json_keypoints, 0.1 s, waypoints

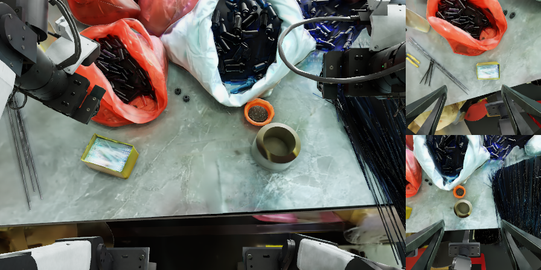R 276 -259 319, 46 -1 -89, 0 -100 1, 98. L 285 235 252, 30 8 -95, -38 -90 -20, 98. Camera -2 -4 697, 43 -2 -90, 0 -100 2
{"right": {"points": [220.5, -257.6, 425.7, 275.5, -199.7, 318.4, 275.9, -317.9, 319.9]}, "left": {"points": [249.3, 224.9, 366.1, 263.1, 181.7, 240.3, 307.8, 288.5, 264.0]}}

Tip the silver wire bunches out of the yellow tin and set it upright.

{"left": {"points": [261.6, 190.5, 312.4, 241.2, 183.5, 180.4, 328.9, 254.3, 215.9]}}
